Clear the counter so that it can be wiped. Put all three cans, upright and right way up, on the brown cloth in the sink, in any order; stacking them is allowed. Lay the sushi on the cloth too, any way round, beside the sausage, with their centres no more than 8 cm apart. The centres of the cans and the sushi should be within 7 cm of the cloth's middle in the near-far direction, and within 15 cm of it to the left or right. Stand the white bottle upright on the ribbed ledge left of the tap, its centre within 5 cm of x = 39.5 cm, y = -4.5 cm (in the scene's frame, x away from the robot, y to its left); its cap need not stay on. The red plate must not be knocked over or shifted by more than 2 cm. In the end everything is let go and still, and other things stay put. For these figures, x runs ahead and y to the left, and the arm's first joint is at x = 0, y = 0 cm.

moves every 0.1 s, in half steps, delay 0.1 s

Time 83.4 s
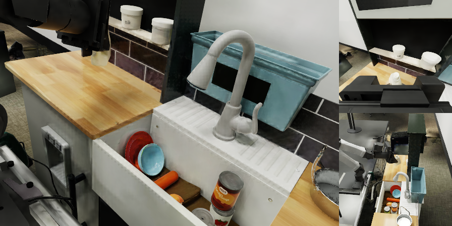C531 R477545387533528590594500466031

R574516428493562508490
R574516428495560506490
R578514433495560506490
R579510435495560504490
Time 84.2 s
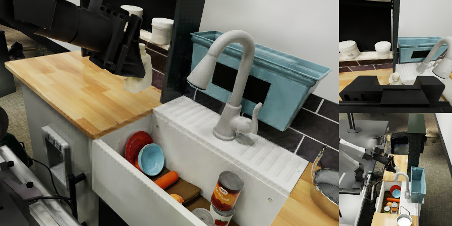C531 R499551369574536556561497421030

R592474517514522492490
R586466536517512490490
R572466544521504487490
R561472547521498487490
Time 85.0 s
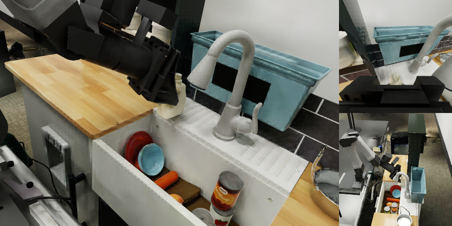C531 R517563370582539542547497412030

R526476533515492489490
R524480529512492489490
R521486525509494491490
R518488521507494492490
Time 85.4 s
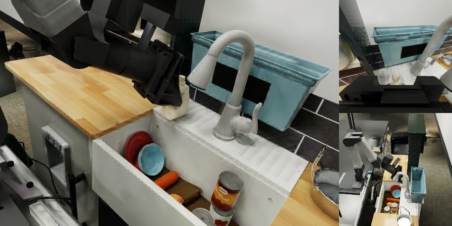C531 R519563372582536544548499412030

R516492518505494494490
R513496515505494494490
R512500513505494496490
R508500511505494496490
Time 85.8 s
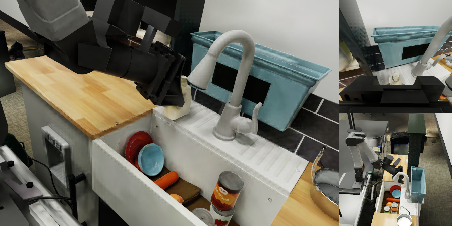C531 R521564373583533545548500412030

R506500508503494498490
R502500506502494499490
R501500504
hold
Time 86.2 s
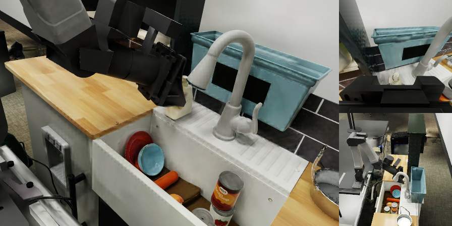C531 R521564374583532545548500412030

hold
hold
hold
hold
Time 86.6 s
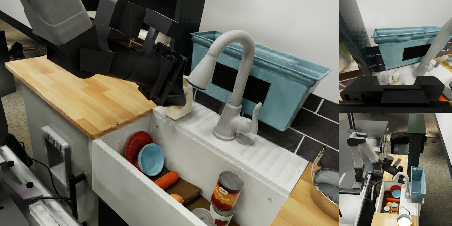C531 R521564374582532547550501413030

hold
hold
hold
hold
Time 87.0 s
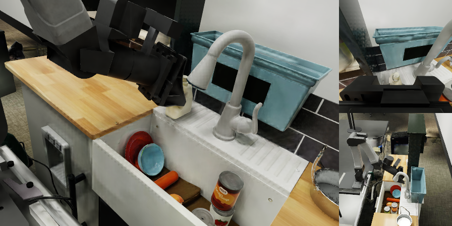C531 R521564375582532548550501414030

R502500499500502500519
R502500499500500500519
R502500499500500500519
hold
hold
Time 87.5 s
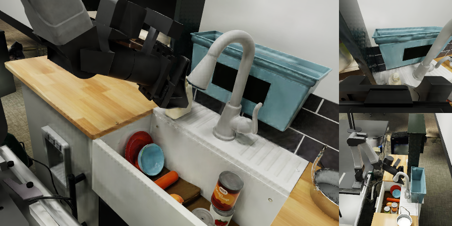C531 R522564374582532548550501413050

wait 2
R489498495
R480496490
R471494484
R471482484
R471476487
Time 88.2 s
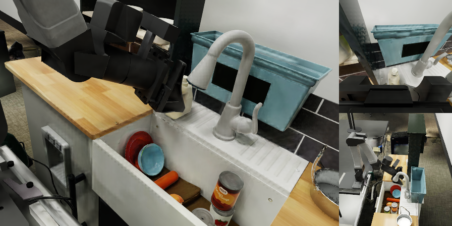C531 R519565372582533547550500413050

R468482486
R463490480
R463494473495506504500
R459490468495508504500
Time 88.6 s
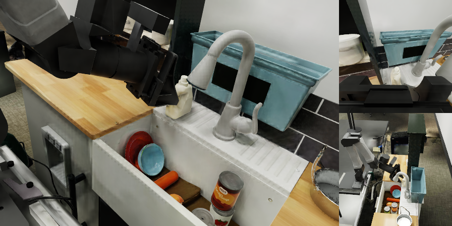C531 R515561371581529551553501415050

R457488465495508504500
R452486458495508506500
R447486452493510508500
R445486449491510509500
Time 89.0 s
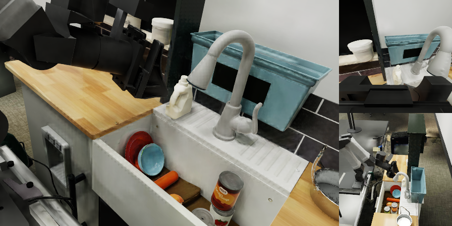C531 R509555368581527552554501416050

R444490447490510510500
R460510452485512511500
R479524461485512511500
R493528470487512509500
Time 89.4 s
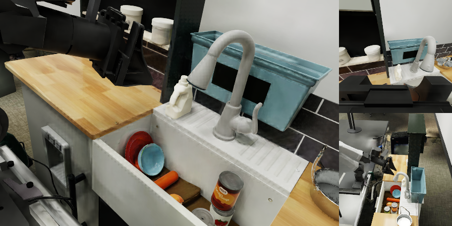C531 R501550364581526553554502416050

R497518480492510506500
R498508484496510505500
R499506486498508504500
R499502491500506503500
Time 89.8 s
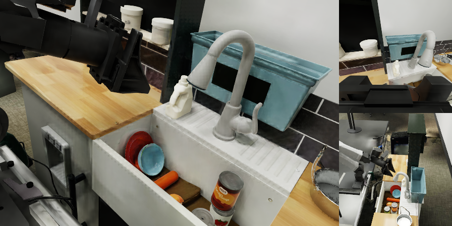C531 R501553362581531549552499414050

R500494497
R500492500
R501490502
R501492504
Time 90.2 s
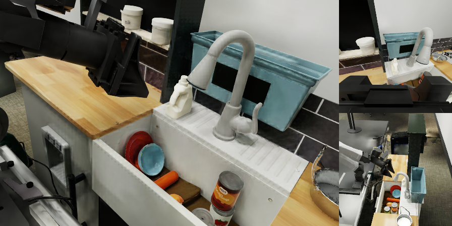C531 R500553361582532547550499413050

R501492504
R501494504
R501494504
R501494504
R501494504
R501494504
R502494503
R502494503
R502494503
R501496502
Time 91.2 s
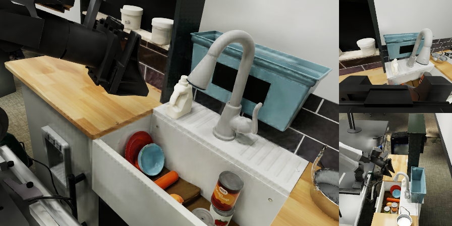C531 R500553361582532547550500413050

hold
hold
hold
hold
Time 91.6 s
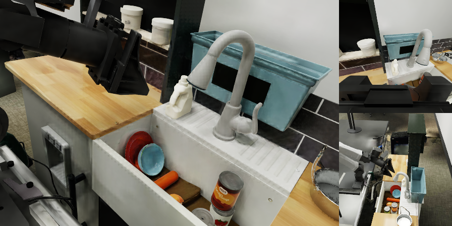C531 R500553361582532547550500413050

hold
hold
hold
hold
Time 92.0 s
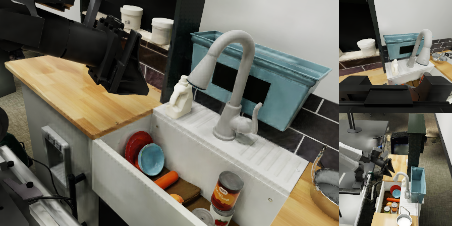C531 R500553361582532547550500413050

hold
hold
hold
hold
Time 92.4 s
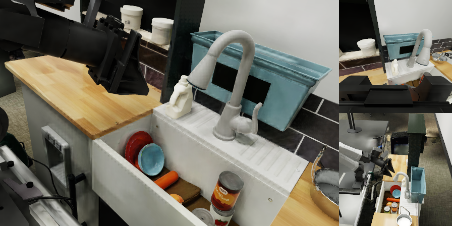C531 R500553361582532547550500413050

done
